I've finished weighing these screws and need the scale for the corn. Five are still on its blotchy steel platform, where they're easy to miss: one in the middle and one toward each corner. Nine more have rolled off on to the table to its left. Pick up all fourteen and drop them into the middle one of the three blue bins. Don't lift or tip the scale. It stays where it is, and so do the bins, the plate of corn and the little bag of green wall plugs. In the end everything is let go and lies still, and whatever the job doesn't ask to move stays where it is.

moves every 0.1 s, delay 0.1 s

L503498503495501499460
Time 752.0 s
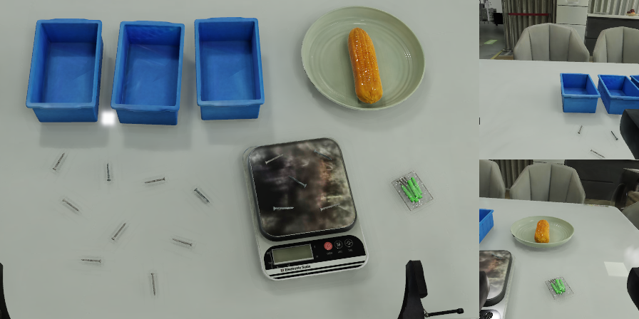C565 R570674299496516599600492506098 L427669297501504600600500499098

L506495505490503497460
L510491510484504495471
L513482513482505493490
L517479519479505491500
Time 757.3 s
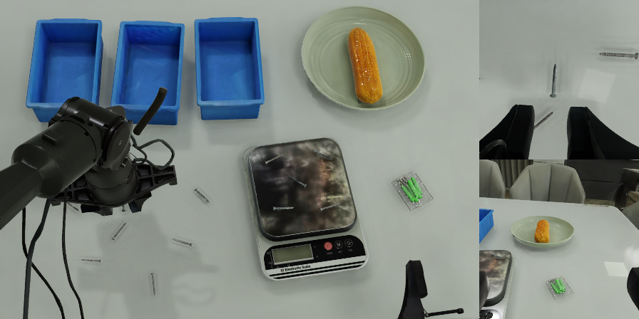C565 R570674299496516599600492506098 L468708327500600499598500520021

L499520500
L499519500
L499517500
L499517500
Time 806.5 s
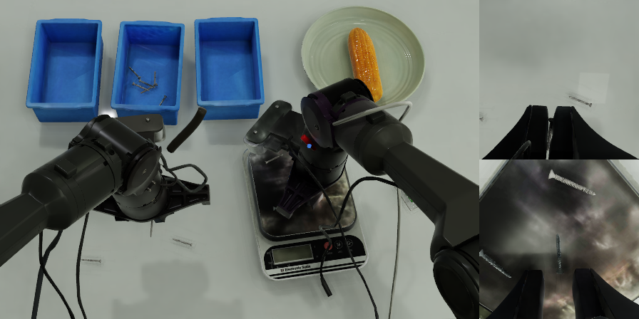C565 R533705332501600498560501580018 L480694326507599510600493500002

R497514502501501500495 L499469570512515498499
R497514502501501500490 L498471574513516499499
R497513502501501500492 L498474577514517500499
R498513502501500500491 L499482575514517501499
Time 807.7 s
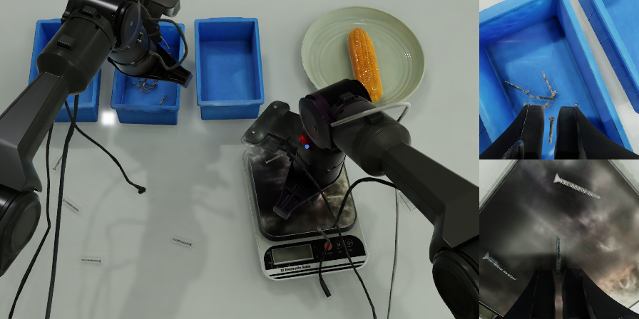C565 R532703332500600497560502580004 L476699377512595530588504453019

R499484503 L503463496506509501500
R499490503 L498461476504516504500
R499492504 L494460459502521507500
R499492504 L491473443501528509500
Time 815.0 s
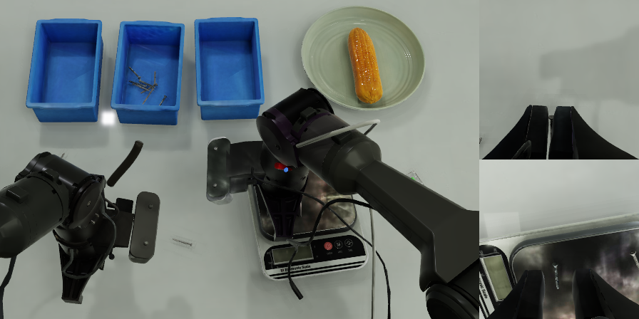C565 R520698326500600501500499600018 L462707310500600500489500401002

R502504497
R502504497
R502504497
R502504497
R502504497
R502503498
R501502500
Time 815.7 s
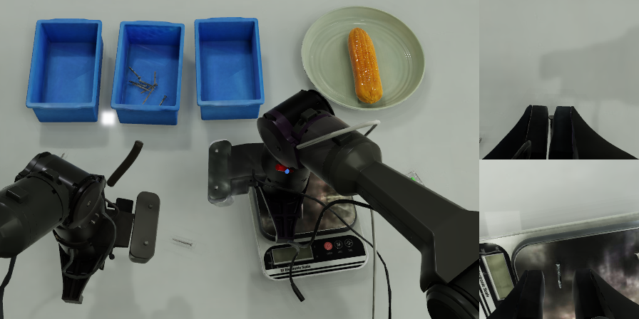C565 R521698325500600500499500600018 L462707310500600500489500401002

hold
hold
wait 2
R500508500500498500500 L503490511503497498499
R501515500500497500500 L506481523506493497499
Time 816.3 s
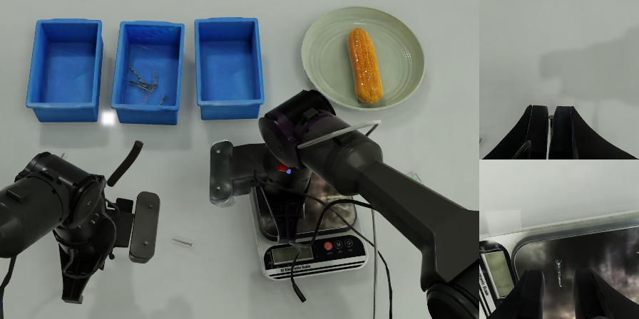C565 R521699325501600500499500600018 L462707310500600500489500401002

R501519499 L510470537509489495499
R501521500 L511464545510487493499
R500519500 L512459554511486493499
R500516500 L513457559510484492499
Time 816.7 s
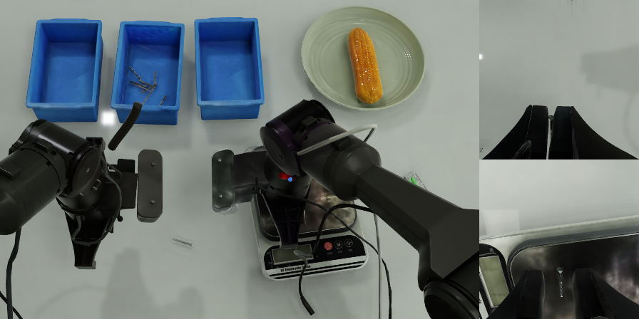C565 R521704325500600500496500600018 L466696325506599512502511401002

R500515499499500500495 L515457565510483492499
R500515499499500500495 L516456569511483491499
R501514499499500499490 L517461573511483491499
R501513500499500499492 L517464575511484491499
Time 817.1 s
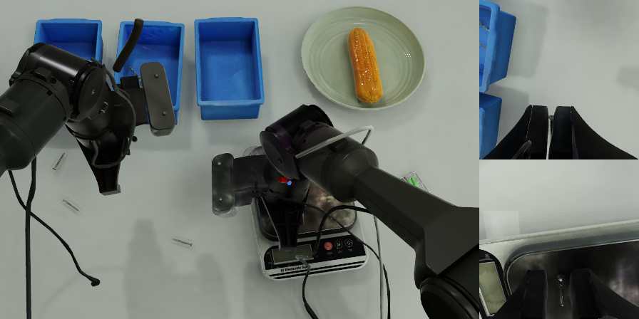C565 R521705325500600500496500600009 L471684347510597522522519404002

R501513500499500499491 L516478574511484491499
R501513500499500499495 L516489572510485490499
R501513500 L514506561510487491499
R501513500 L512516551509488491499
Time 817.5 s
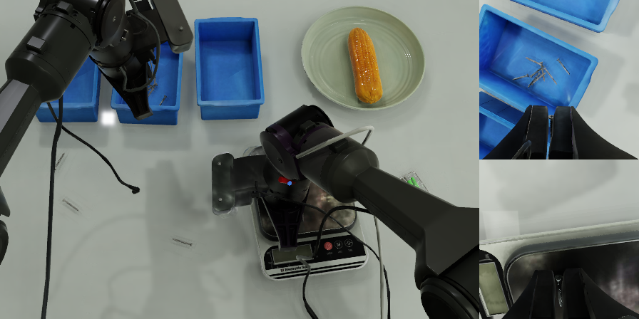C565 R521705325499600500496500600004 L476685369512595529540522411002

R501503500 L509518538509490492499
R501494500 L509514532510492493499
R501485499 L507497524511495494519
R500477500 L506483517511498495519
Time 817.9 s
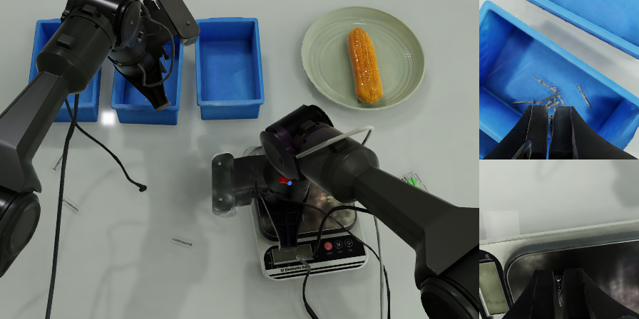C565 R521704325500600500496500600004 L477700376512595529549520415007

R500479501 L499466508508496495512
R500487501 L493456501506493495500
R500494501 L479452487502488496500
R500496501 L467450476499484496500
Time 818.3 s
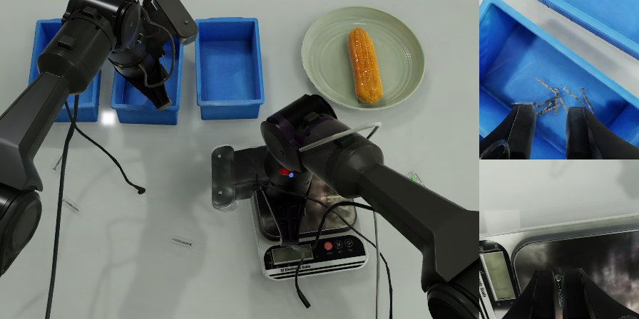C565 R521700325500600500496500600004 L475697375511595528554518418019

R500497501 L456461464496480497500
R500497501 L449475457493477497500
R500496501 L447494454491474498500
R500497501 L447509453489474499500
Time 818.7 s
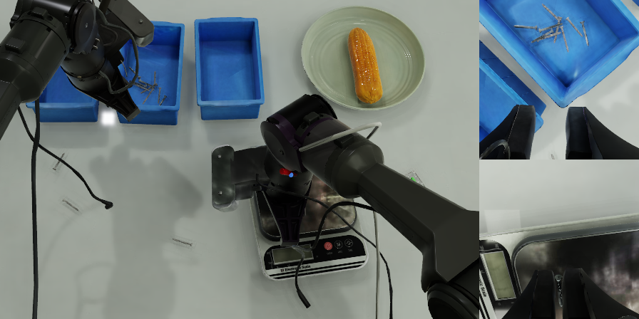C565 R521700325500600500496500600004 L459693360505598517573508432019

R500497501 L455522459489475500500
R500497501 L463531466490477501500
R500497501 L475530478493482501500
R500497501 L484527486495486501500
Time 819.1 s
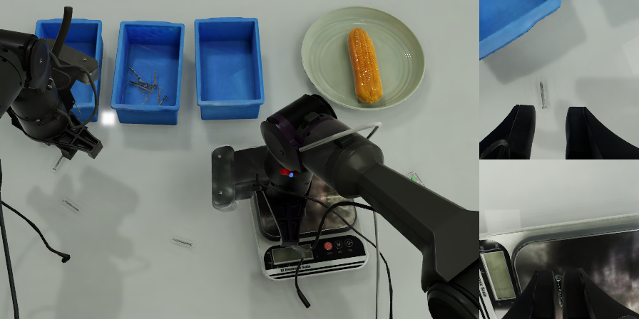C565 R521700325500600500496500600004 L445704345500600500589500454019

R500497501 L492515496499492500500
R500497501 L497506500501496500500
L499499502
L499497503
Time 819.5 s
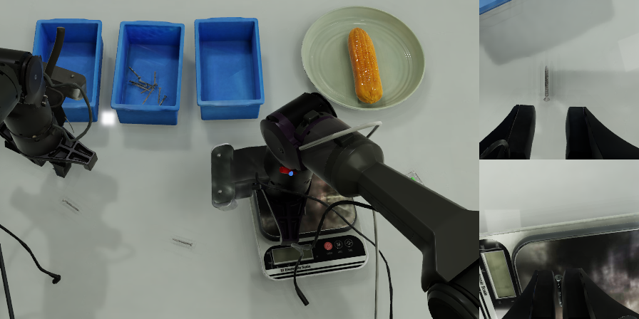C565 R521699325500600500496500600004 L443708343500600496592499460019

L499497503
L499497502
L499497502
L499497502
L499497502
L499497503
L499496502
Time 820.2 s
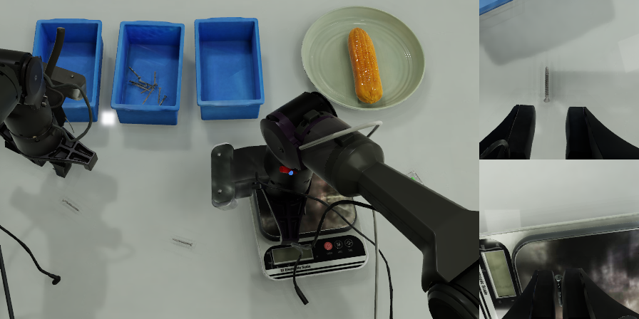C565 R521699325500600500496500600004 L443708343500600497592499460019

L499496502
L500496501
L500496501
L500496501
L500496502
L500496502
L500496501
L500496501
L499496501
L500496501
L500496502
L500496502
L500495502
L500496502
R491491510503502503497 L497503502501499500500
R481483520507505505497 L495509503501497500500
R469473533511508509497 L496513503
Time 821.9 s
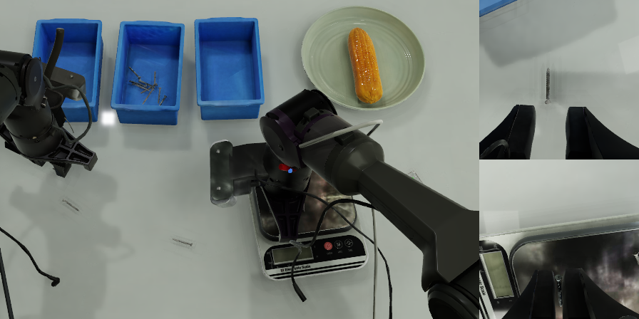C565 R519696328497600503498497600004 L443709343500600498592499461019

R461471540513510511497 L497517502
R453469547515511514497 L499516501
R446467551516512516497 L500514500
R441468557517512519497 L500513500501500500495
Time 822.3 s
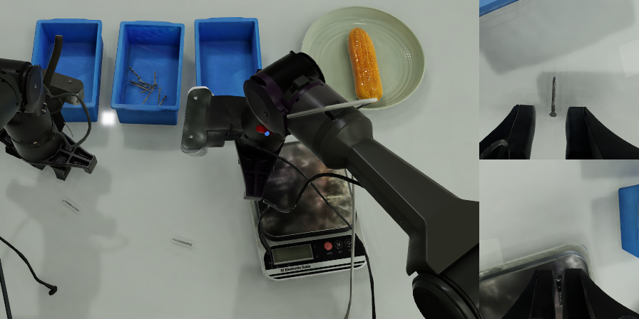C565 R506686342486597518513483598004 L442714344500600498593499463019

R438468562518513521497 L500513501501500500495
R438476565518513523497 L500512500500500500490
R438481565518513524497 L499511500500501501492
R445494560518512524497 L498511499499501501490
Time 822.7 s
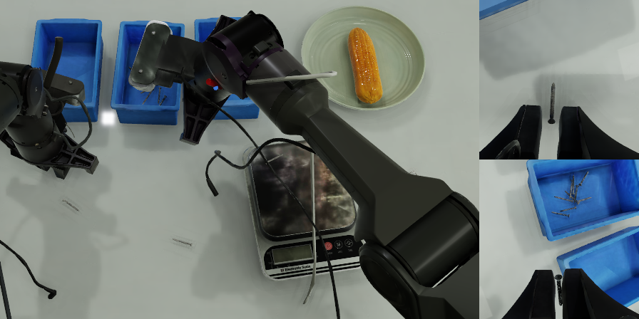C565 R488682362472589535532474591004 L443714344501600500593499463006

R451502554517511524497 L498511498499501501495
R462507543516509522497 L497511497
R470507535516508521497 L497511497
R478494523514505516516 L497501497
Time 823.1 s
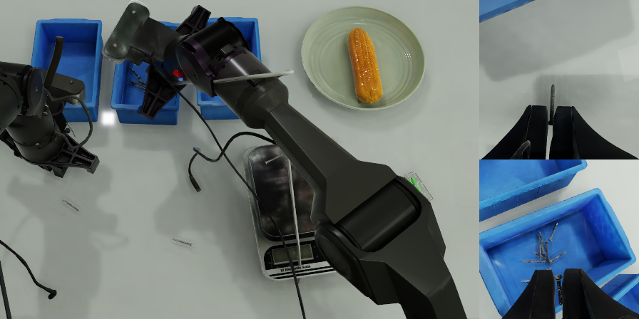C565 R477694375463580547548473584004 L443714345501600500593499463003

R484482515512502512516 L497491498
R493468505509497504511 L497483497
R499458500508493498500 L497474499
R511458490506487490500 L498477500
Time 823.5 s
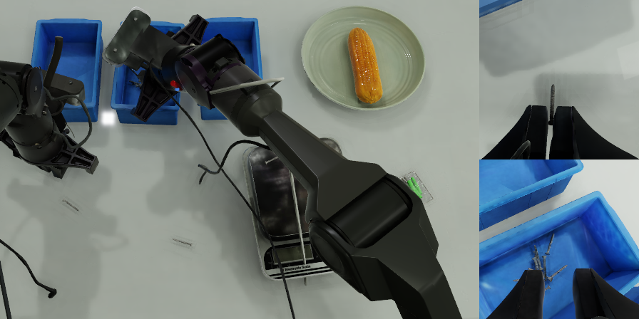C565 R477697375463580547548473583019 L443712344501600499593499463003

R521455483506483486500 L498483502
R532462476504478482500 L498491501
R541475471501476479500 L498494501
R546490466498473477500 L498494501
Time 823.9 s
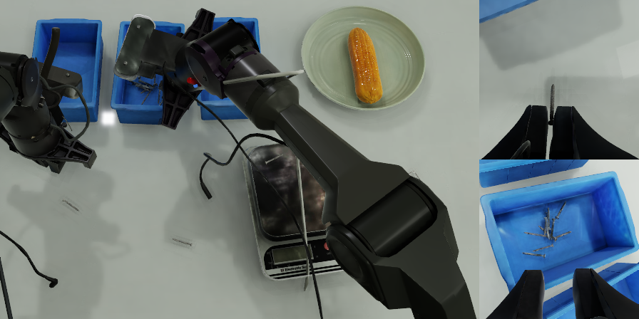C565 R488691367472589537522468592019 L443709344501600499593499463003

R548499463495471477500 L498494501
R547505463493470479500 L498494501
R547508463491470481500 L498494501
R543511465490472484500 L498494501
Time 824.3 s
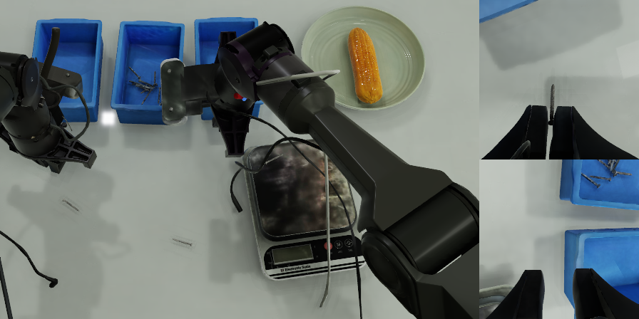C565 R505694354487597519484479596019 L443709344501600499593499463003

R540514466489474486500 L498494501
R531513472490478490500 L499496501
R525513477491481492500 L499498501
R515507486495488496500
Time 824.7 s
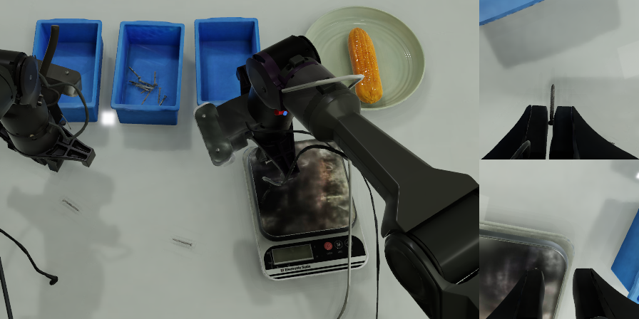C565 R517698345497600505458494591019 L443708344501600499593499463003

R507502492498494498500
R502499496
R501498497
R501499497
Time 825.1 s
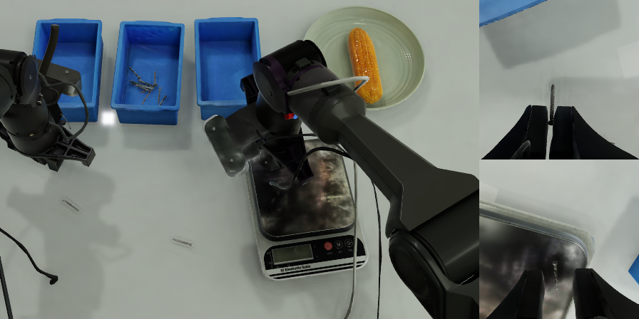C565 R519699344498600503455497589019 L442708344501600499593499463003

R501499497
R501499497
R501499497
R501499497
R500499497
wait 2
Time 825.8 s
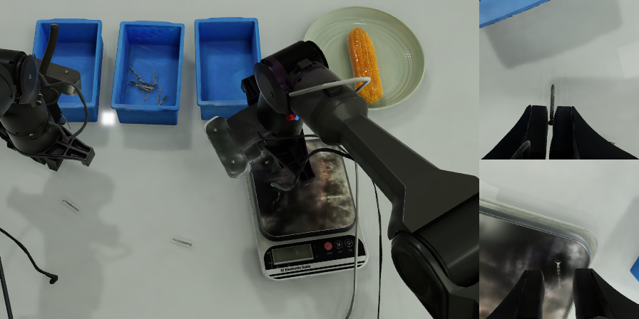C565 R519699343499600503454497589019 L442708344500600499593499463003

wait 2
R500508501498499499500 L506488505503497499499
R500515502496499498500 L513475511507494498499
R500519502497499498500 L525463521510490496499
R500520502 L536457527512488495499
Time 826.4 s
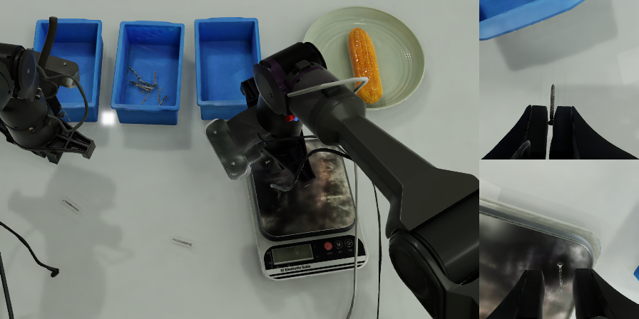C565 R519702343500600500453500588019 L444702348501600505595500467003

R500516502 L548457534513486493499
R499515502 L555458538514485491499
R500517501499500500495 L559469543513484489499
R500518501499500500495 L560481547512484488499
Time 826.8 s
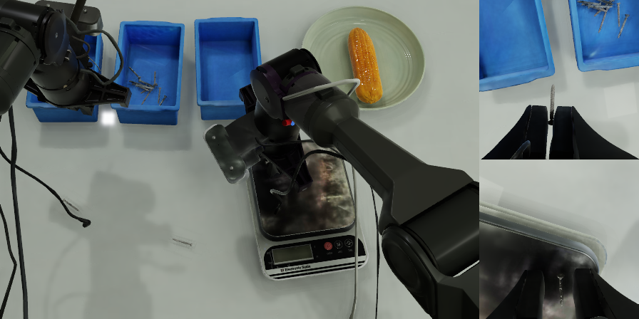C565 R519705343500600500453500588017 L460687361507598521598497482003

R500516501499500500489 L552502548510483488499
R501515501499500500492 L545516547509483488499
R501515501499500500491 L530526539508483489499
R501515501499500499495 L520527534508484489499
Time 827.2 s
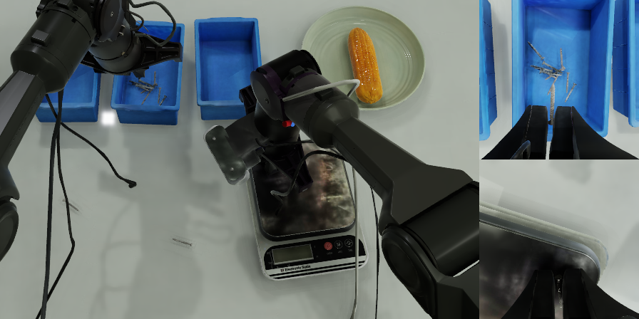C565 R519705343500600500453500588003 L474693374511595528599488500003

R501515501 L512514524508490492518
R501515501 L509500517507495494518
R500515501 L507491512507498496512
R500515501 L506488510506499497500
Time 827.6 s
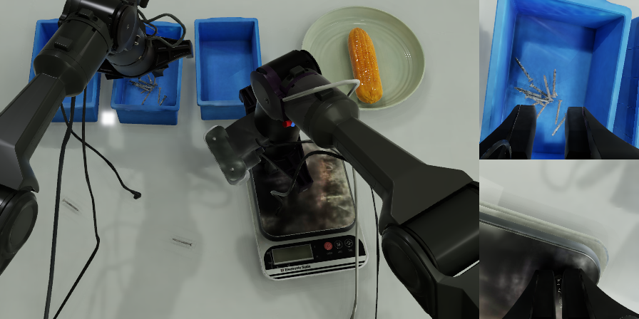C565 R519705343500600500452500588003 L475700377512595530599485508019

R500515501 L507488509506499497500
R500515501 L506489509506499497500
R500515501 L506489508506499497500
R500505501 L503478504503495496500
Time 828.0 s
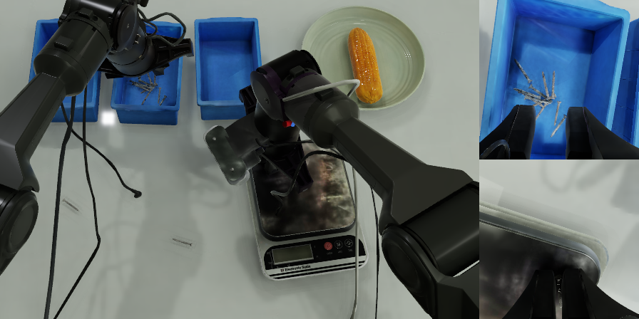C565 R519705343500600500452500588003 L475699377512594531598485508019

R500495501500501500497 L500467499501491496500
R500486501501501501497 L489463482496485496500
R500477502503501502497 L479462467493480496500
R500479502503501502497 L469479451490475496500
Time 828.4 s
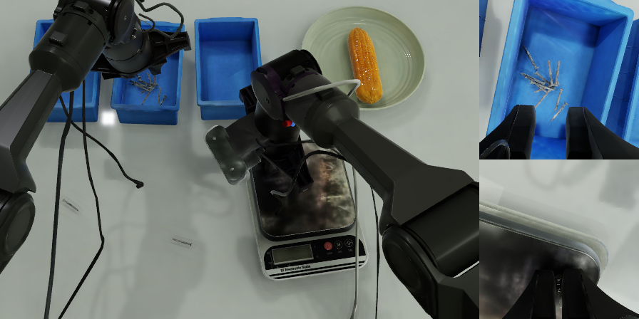C565 R519703343500600501452499588003 L473693371510596525596484522019

R499486503 L461498443489471497500
R499494503 L458519439487469498500
R500497503 L460531441488468498500
R500497503 L464535447490469499500
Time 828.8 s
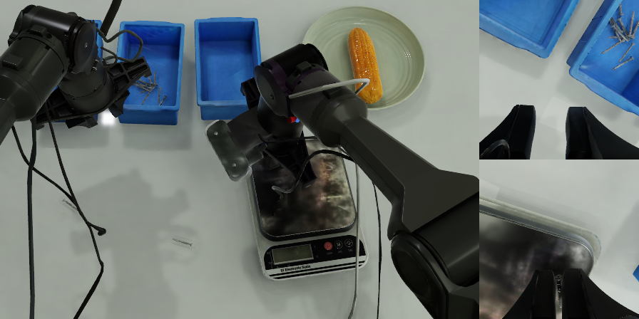C565 R519700343499600502452497588003 L459695349504599510584492554019

R500497503 L467537452490470500500
R500497503 L474532462492475501500
R500497503 L480528468494479501500
R500498502 L489518482497487500500
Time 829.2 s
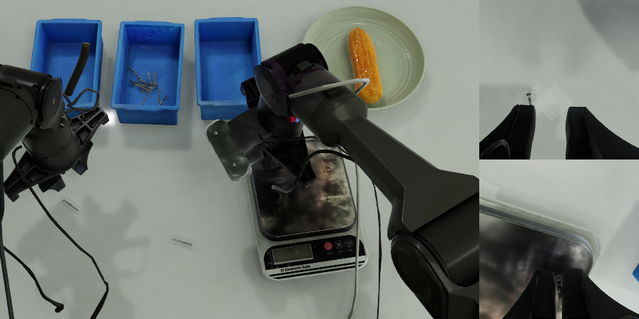C565 R519700343499600503453497588003 L449705334500600500565500576019

L495511492499493500500
L499506498500497500500
L500505499
L500506498
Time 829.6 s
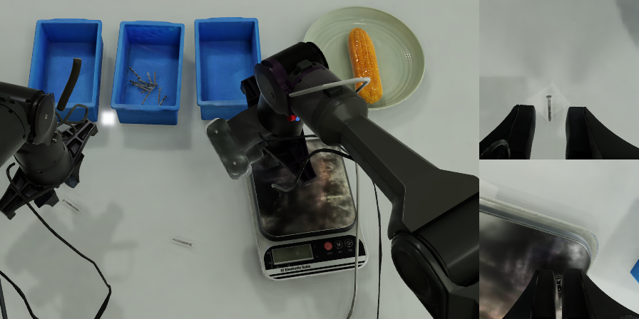C565 R519699343499600503453497588003 L448706333500600500561500579019

L500506498
L500506498
L500506498
L500506498
L500506498
L500505498
L500504499
L500503499
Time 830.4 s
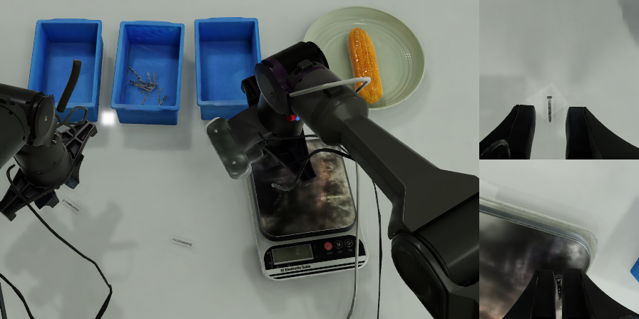C565 R519699343499600503453497588003 L447706332500600500560500580019

L500503499
L500503499
L500503499
L500503499
L500503499
L500503499
L500502499
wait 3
R491493506503504503497 L500509499499498500500
R482486512506509505497 L499516499499496500500
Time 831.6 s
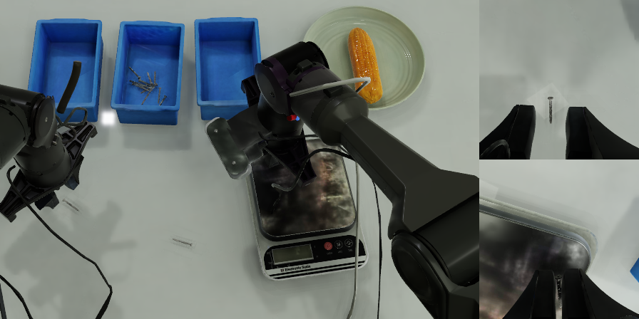C565 R519699344498600504453496588003 L447707332500600499560501580019

R468480518510515509497 L499520499500497500500
R458478522512518512497 L500519500
R448478525513520516497 L500515501
R442479530514522519497 L500511501
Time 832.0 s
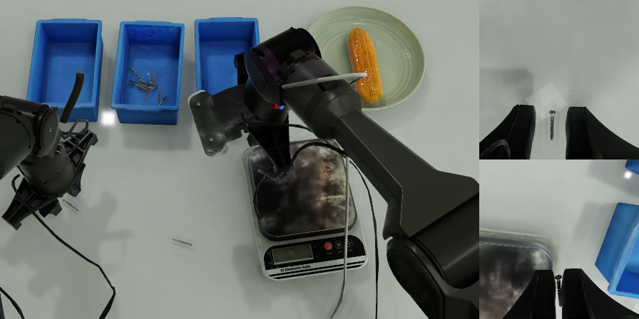C565 R509691350490598516473482595003 L447714332500600500558500582019

R439481534513524523497 L500510500500500500495
R437480538513525525497 L500512499499500500495
R438484541512525528497 L500512498499500500490
R439485544512525530497 L500511496498500500492
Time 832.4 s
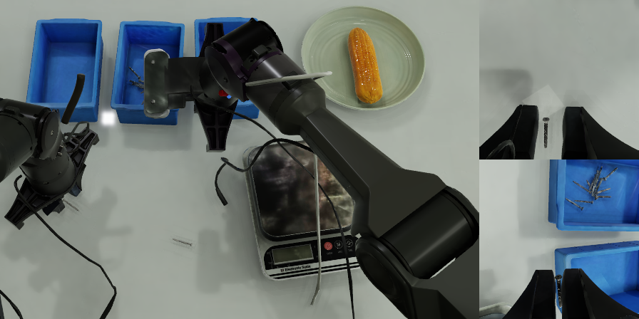C565 R491688360475592532506469595003 L448714333500600502558498582010

R448492545511524530497 L499511495497500500491
R456496545510523530497 L498511494497500501495
R468500541510520527497 L498511493496500501500
R477500537510518525497 L498511493496500501500
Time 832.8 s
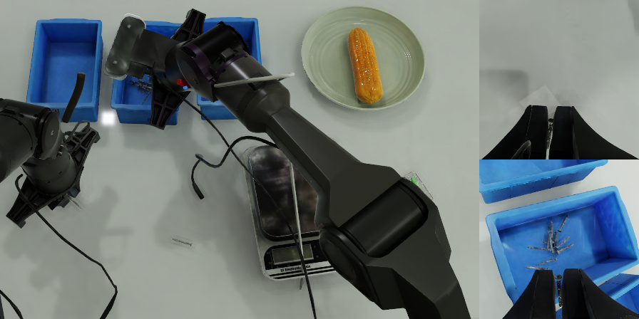C565 R478694372465582544539470587003 L448714334501600503558497582002

R485491526509511518517 L498502493496500501500
R490483518509505512517 L498492493496500501499
R495472505505501506511 L498484494497500501499
R497465495502500503500 L498475495
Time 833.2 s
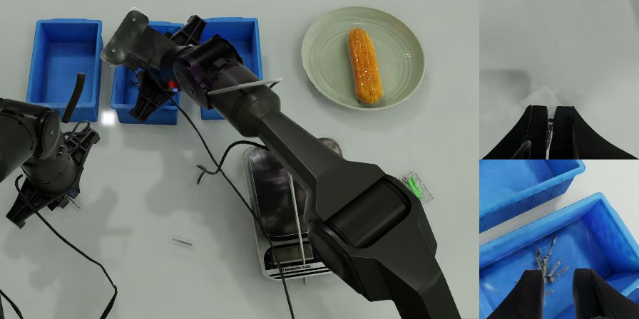C565 R476697376462578549551474582019 L447714332500600500558500582002

R502466476497499499500 L500477499
R503465461494498497500 L500483501
R505477446491496494500 L500490501
R506492435488495492500 L500493501
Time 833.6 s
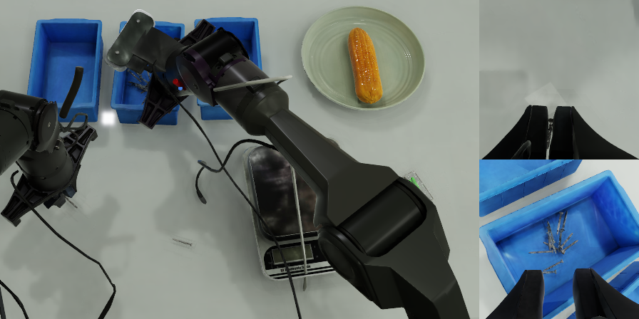C565 R481692365468587539548480585019 L447710332500600499557501582002

R509507429486494490500 L500493501
R512516427485494488500 L500493501
R513520429485493487500 L500493501
R513523430485493487500 L500493501
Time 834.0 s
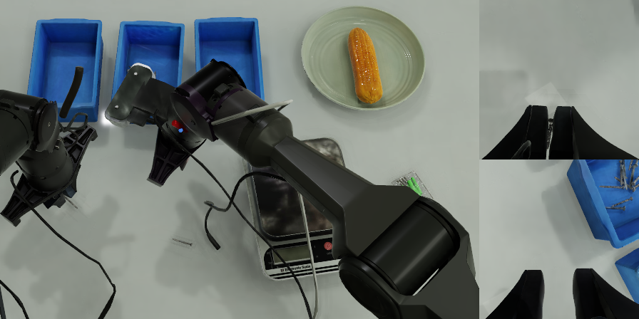C565 R487698340481596518540490591019 L447710332500600499557501582002

R513524435487493487500 L500493501
R513525440488494487500 L500493501
R510522451490494489500 L500493501
R510519460492495490500 L500494501
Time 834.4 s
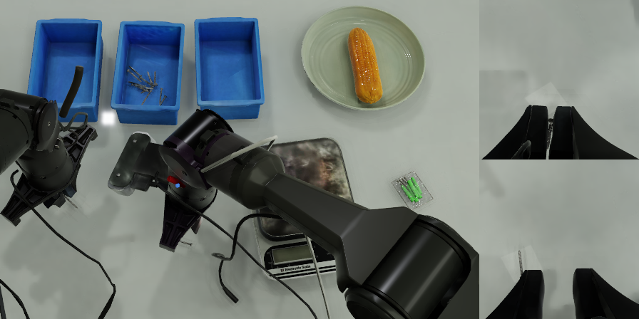C565 R492705321495600503533499594019 L448709332500600499557501582002

R506512475495496494500 L500496500
R504507486498498497500 L499498500
R502503494
R501502495
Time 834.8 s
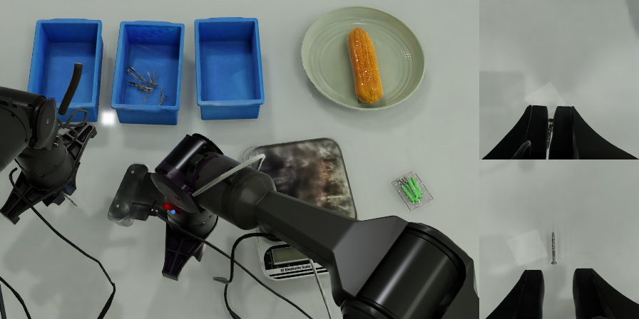C565 R493707316499600499532501595019 L448708332500600500557500582002

R501502496
R501503496
R501503496
R500503496
R500503496
R500503496
R500503496
R500503496
R501503496
R501503497
R500502498
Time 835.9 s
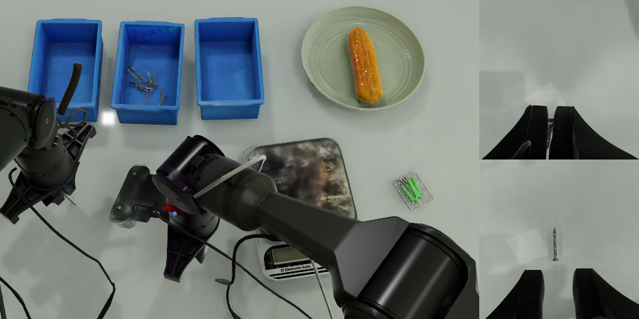C565 R494707315500600499532501595019 L447708332500600500557500582002

hold
hold
R498508499 L507490510503505499499
R496515499 L514481521506510498499
R496518499 L523470536510517498499
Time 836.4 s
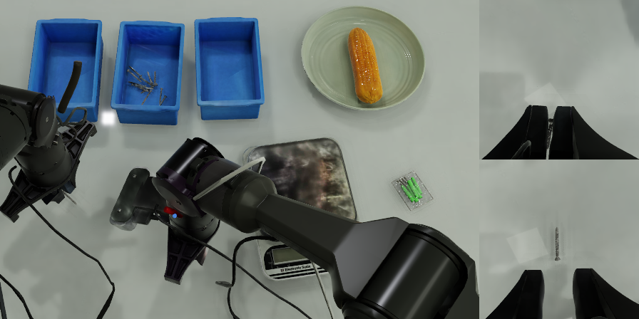C565 R493708315500600500531500595019 L448705335501600502560498580002

R498521499 L530464545512521498499
R500520499 L537463552513525498499
R500517499 L541465556514526499499
R500517500499499499495 L543470560515527500499
